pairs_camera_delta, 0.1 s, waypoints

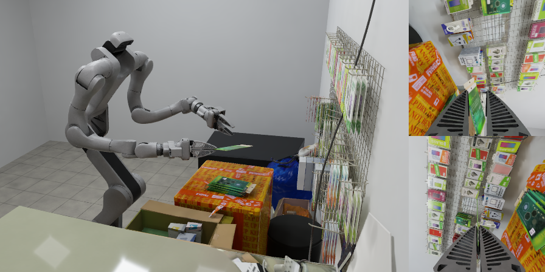R 45 61 1790, 100 -2 1, 2 99 13, 4. L 138 -32 1946, 63 46 -63, 7 -84 -55, 37. Camera 855, 0 -94 -34

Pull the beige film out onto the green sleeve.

R: position x=+0 y=+3 z=+4 rotation rx=+12.2 ry=+0.7 rz=+1.1 grip=-4 | L: position x=+13 y=+8 z=-10 rotation rx=-3.9 ry=-0.3 rz=+3.6 grip=-8
